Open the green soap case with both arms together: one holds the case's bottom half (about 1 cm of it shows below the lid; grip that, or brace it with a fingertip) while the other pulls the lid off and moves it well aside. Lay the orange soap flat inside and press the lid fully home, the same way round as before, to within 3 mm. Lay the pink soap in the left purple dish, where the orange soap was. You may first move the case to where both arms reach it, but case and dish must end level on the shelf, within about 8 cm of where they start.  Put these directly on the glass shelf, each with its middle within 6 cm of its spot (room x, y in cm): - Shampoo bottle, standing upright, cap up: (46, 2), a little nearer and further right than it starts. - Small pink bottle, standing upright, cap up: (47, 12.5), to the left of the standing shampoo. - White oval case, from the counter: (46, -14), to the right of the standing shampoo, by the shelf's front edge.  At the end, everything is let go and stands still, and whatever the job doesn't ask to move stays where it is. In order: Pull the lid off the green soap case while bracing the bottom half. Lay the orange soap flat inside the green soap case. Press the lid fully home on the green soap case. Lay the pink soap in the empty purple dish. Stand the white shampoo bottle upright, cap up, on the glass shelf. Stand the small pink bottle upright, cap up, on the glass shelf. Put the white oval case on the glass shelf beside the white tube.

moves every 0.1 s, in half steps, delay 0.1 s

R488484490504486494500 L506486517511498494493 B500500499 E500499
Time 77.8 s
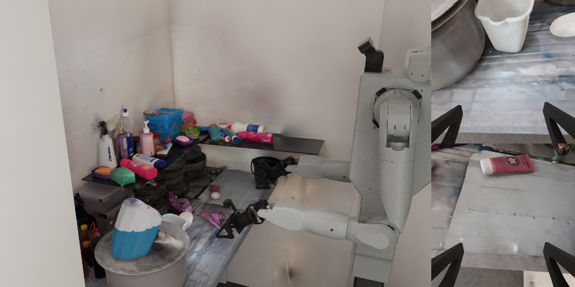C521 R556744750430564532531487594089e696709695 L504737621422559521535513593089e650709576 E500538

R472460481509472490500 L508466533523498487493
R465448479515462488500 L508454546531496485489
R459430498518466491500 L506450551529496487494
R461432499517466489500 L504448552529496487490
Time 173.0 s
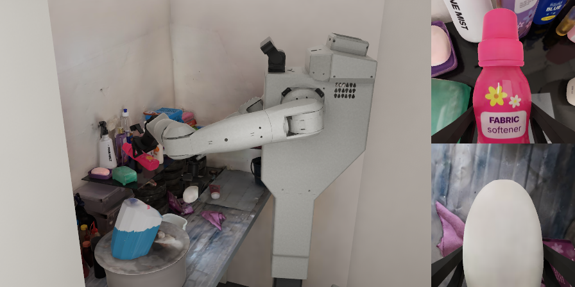C521 R470736702494594467402501522075e557652781 L411680694452579538563501578057e473626571 E500538

R499436534500506500490 L500472500514498519490
R501420534 L502466500518500522490e513530467
R489438533500504504490 L502478498511500513490e512532477
R492442537500506504490e522472518 L502486498513498513490
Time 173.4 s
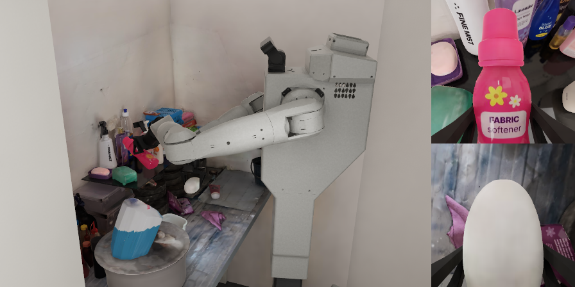C521 R471726707493594467403501524075e560646785 L410675694443569545563502578057e474629567 E500538

R500438536 L506488499514498515490
R502424538498504500490 L506476503518500520490
R507452533 L502476502512500515490
R502448536502506500490 L498476500512498515490e511524487
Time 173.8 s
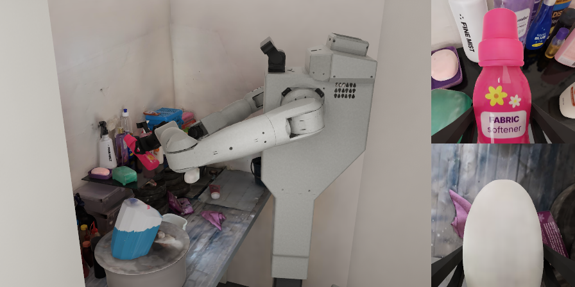C521 R472717714493594467403502526075e564640788 L412675694437559550562501578057e476634563 E500538

R496432539500506502490 L498476502516498518490e515532486
R500420540 L502476504520498522490
R496442537500504504490 L506494499511500511490
R498444538500506504490 L504490502511500513490
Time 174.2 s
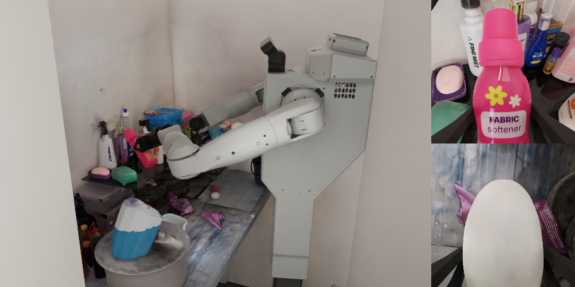C521 R473707721492594468404502528075e569634791 L411671694430547554561501579057e478638561 E500538

R504438536 L501478506516500518490
R504426540498504500490 L501468508519500524490
R494440537500506502490 L502482504511500513490e512526497
R492442537500506504490 L502486504512500515490e514532499
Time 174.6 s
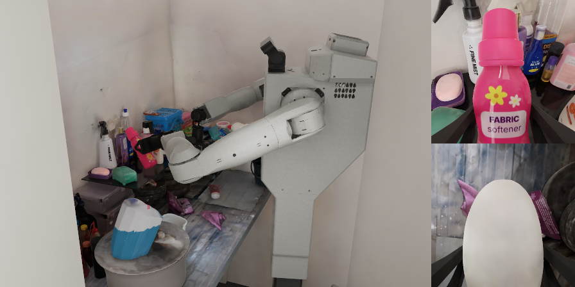C521 R474698727491594468405502531075e573627794 L412670695425534557561502579057e480642559 E500538

R496442539 L503484508518498520490
R498436542500504500490 L505488510518500520490
R474440557500508504490 L505490510518500522490
R458452561500508504490 L501480510523498528490
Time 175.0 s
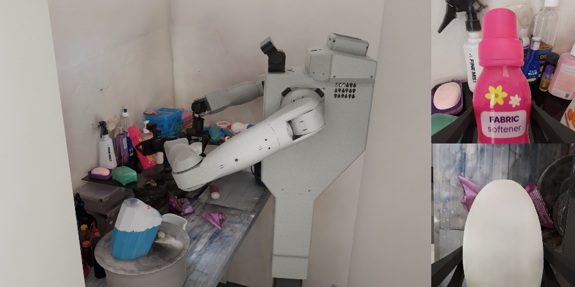C521 R474689734491594468406502533075e576622795 L413669696422519559561501579057e483648559 E500538

R462470544500506502490 L499482508518498520490e517536510
R453484533 L503490512514500517490e518538514
R441494532498502502490 L505486514516500520490
R429500537498504504490 L508490515518500520490
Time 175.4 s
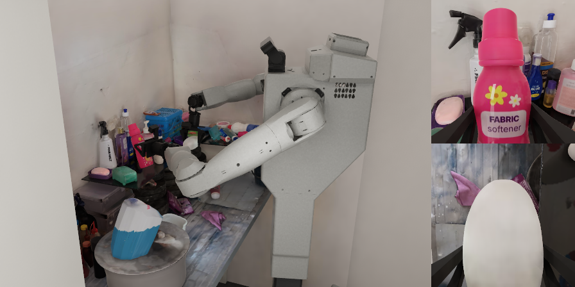C521 R467686744490595469407502536075e575622795 L412668696419500559559502581057e485654560 E500538

R454494523 L505488512513500513490
R461494516 L501484510511500511490
R461494516498502502490 L499480506511500513490
R456496525 L501482508511500513490e514524515
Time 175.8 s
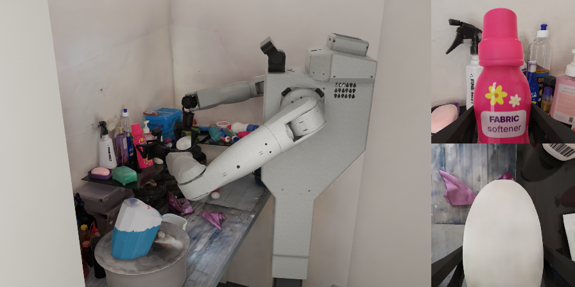C521 R459688749489594469407502538075e569626794 L413668698420489559559501581057e487658562 E500538

R463496516 L503488508509500511490e516526514
R471494511 L505490506509500507490
R477492508 L507494507507500505490
R481492508500502500490 L505486508507500507490
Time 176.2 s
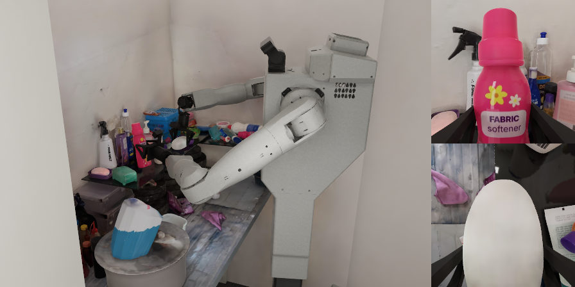C521 R453690753488594469408501539075e565628792 L413668698420482558558501581057e489661564 E500538

R481492506 L501478506507500507490
R483490506 L500482504505500506490
R488488501 L501482508514500517490e516526520
R492488501 L503480514523500528490e524540540
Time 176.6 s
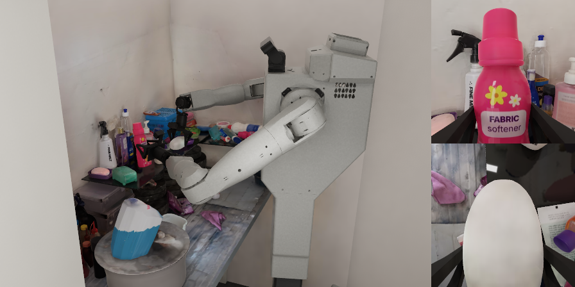C521 R451690754488595470408501539075e563629792 L413666699421476557558502581057e490663566 E500538

R494488499 L505490514518500518490
R494488499 L511506513506502503490
R496488498 L509492505
R496488500 L498476498
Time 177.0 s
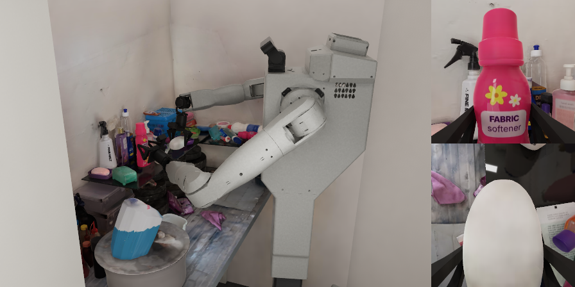C521 R451690754488595470408501540075e563629792 L414668701424466555559501581057e493668570 E500538

R496488500 L496474498
R496488498e502506498 L498478500
R496488498e502506498 L498478500
R494488499 L498482498
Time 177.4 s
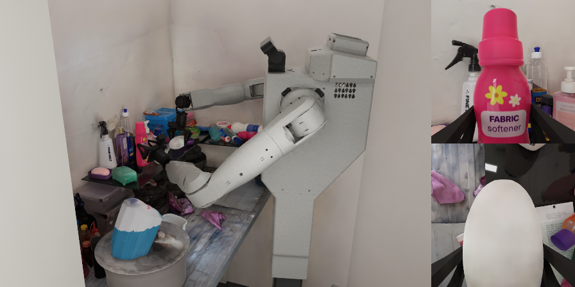C521 R450689755487594470408500539075e563629792 L414667701424465555558500581057e493668570 E500538

L500488500
R498496498 L502496502
R496492498 L502498500
R496490498 L500498500
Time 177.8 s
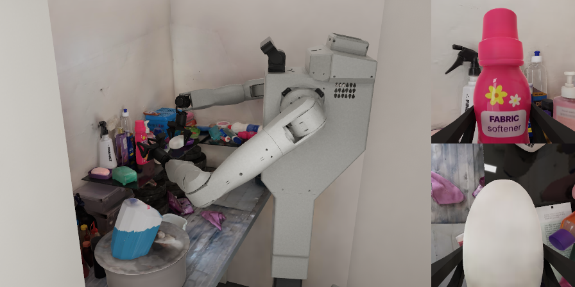C521 R450689754488594470408501539075e563630791 L413665701425463554559500581057e492668570 E500538

R496490498
R496490498
R496492498
R496506498 L500514498
R496518498 L500526498
R496524498 L500534500
R496518498 L502528502e517520508
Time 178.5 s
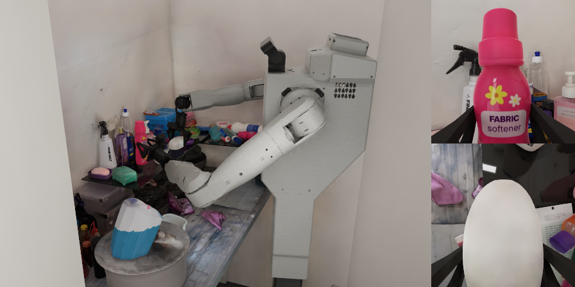C521 R450691754487594470408500539075e563631791 L413666700425462554558500581057e493668571 E500538

R496510498 L505522506e519522508
R496506498 L507518505
R496506500 L507522507
R496506500 L502514504
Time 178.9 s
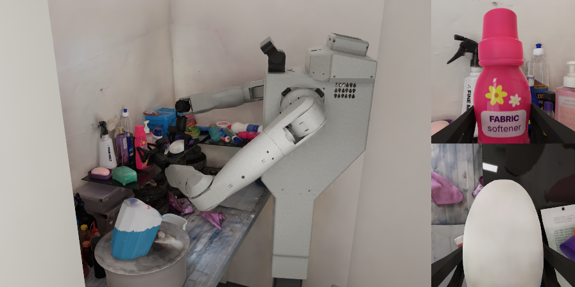C521 R451695754489594469408502539075e563632791 L413671700424463554558500581057e495671572 E500538

R496506500 L502512504
R496508498 L504514504
R496506498 L504512504e513514507
R496500498498500502514 L504508504498500500522e513512505
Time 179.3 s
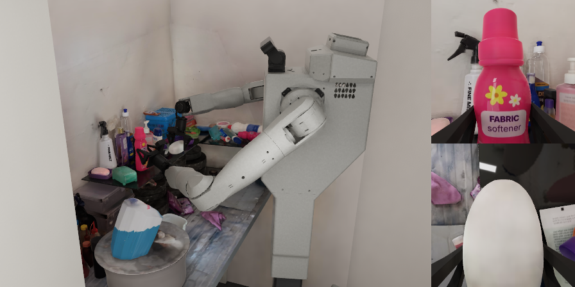C521 R450696754488594470408501539075e563632790 L413673700424463554558500581057e496672572 E500538

R496498498498500502508 L504504504500498500522
R496496500500500502508 L505506506500500500520
R498494500 L502508504
R498496500 L502510502
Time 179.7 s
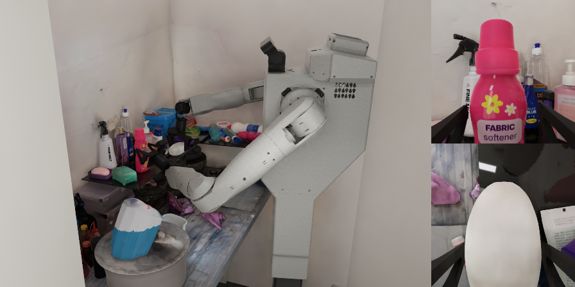C521 R450697754487594469408500539082e563633790 L414672700425461554558500581077e497674573 E500538

R496494500 L500510500
R496494500 L500510500
R496494500 L500508500
R498496500 L502504502
R498494500
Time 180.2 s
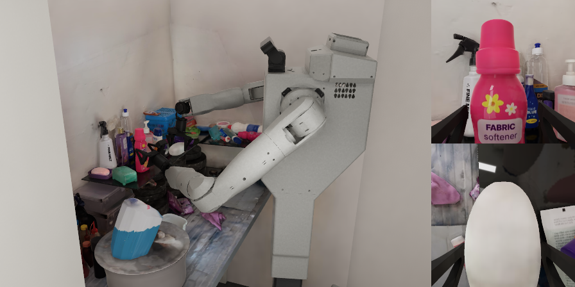C521 R450697754487594469408500539082e563633790 L413673700425462554558500581077e497674573 E500538

R498496500
R498494500
R498496500
R498496500
R496496500
R498496500
R498496500
R498496500
R498496500
R498494500
R498474500 L515496488
R498454500 L530494477
R500442500 L541494470
R498436504 L538500462
R517432506 L544492455e535520446
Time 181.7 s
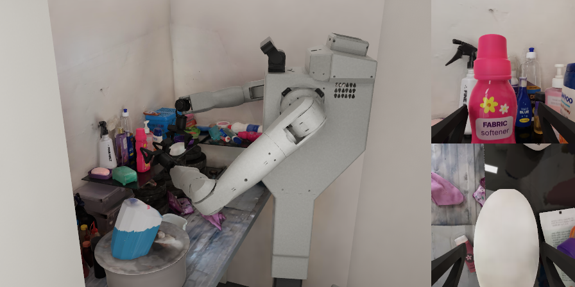C521 R450692753488594469408501538082e563631791 L420671699425461554559499581077e499675569 E500538

R535436504 L548484455e541524446
R543446504 L550486461
R537458506500502498507 L541494470
R530466503500502498507 L527486473
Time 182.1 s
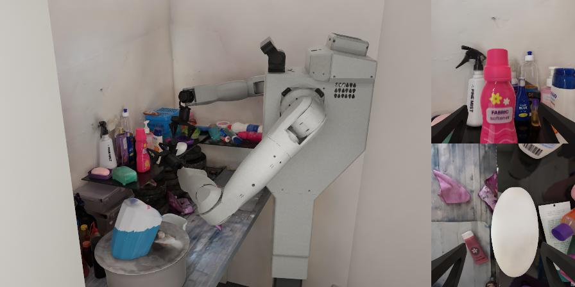C521 R456681754487594469408500539084e568625793 L429669692425462554559499581077e504678560 E500538

R526470501 L522486478e528516475
R522474500 L516488480e532520483
R518478500 L516500484
R514482503 L519510490
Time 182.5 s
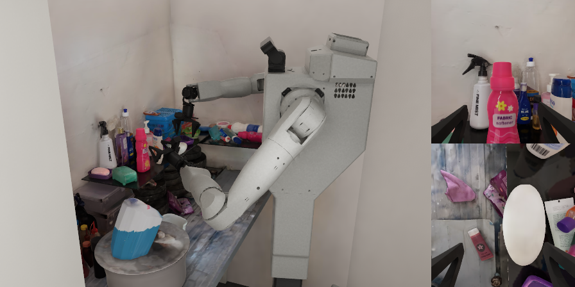C521 R460677754488594469408501539088e572622795 L432665688425461553558499582077e508680556 E500538

R512482501 L513498489
R512482501 L511490489e519510490
R512482501 L509490489e523514492
R510484501 L511496491
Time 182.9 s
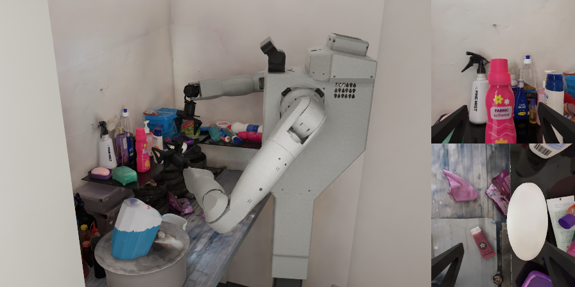C521 R462675754488594469408501539088e574620795 L434665686425461554558500581077e510682554 E500538

R506488499 L512506497
R504492498 L504502498
R502494498 L500498496
R502494498
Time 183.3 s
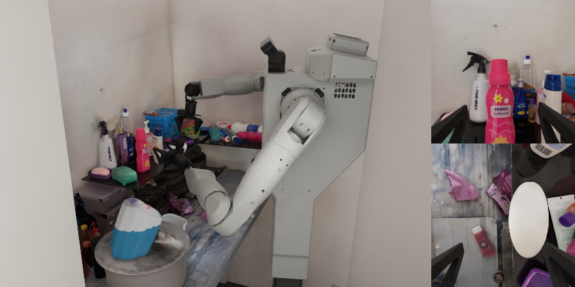C521 R463674754488594469408501539088e575619796 L436666686425462554558499581077e513683554 E500538

R502494500 L500496498
R502494500 L500498498
R502494500 L500496498
R502494500 L500496498
R500494500 L500496498
R500496500 L500498498
L500496498
L498498498
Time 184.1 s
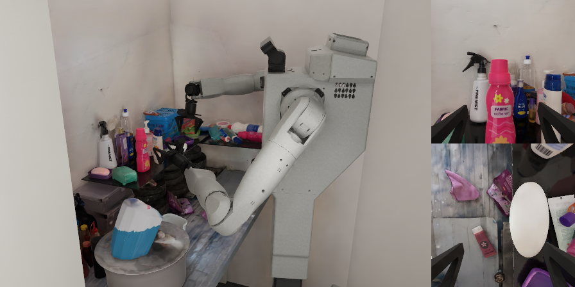C521 R463673754488594469408501539088e575619796 L436666686425462554558499581077e513683554 E500538

hold
hold
L500496498
hold
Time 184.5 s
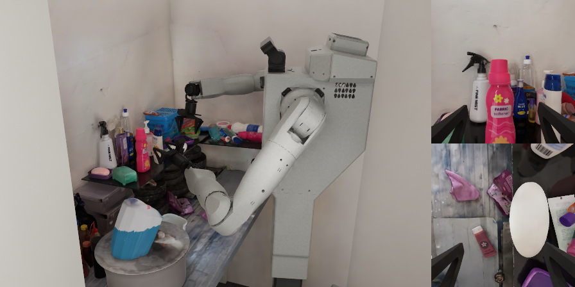C521 R463673754488594469408501539088e575619796 L436666686425462554558499581077e513683554 E500538

hold
hold
hold
hold
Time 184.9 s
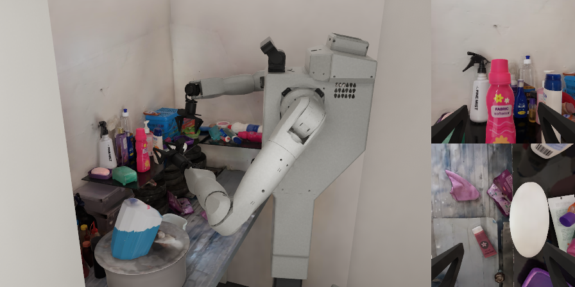C521 R463673754488594469408501539088e575619796 L436666686425462554558500581077e513683553 E500538

hold
hold
hold
hold
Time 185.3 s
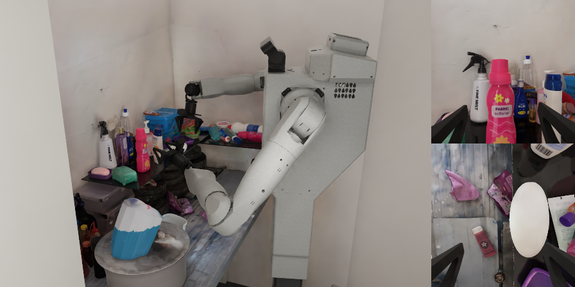C521 R463673754488594469408501539088e575619796 L436666685425462554558500581077e513683553 E500538

done
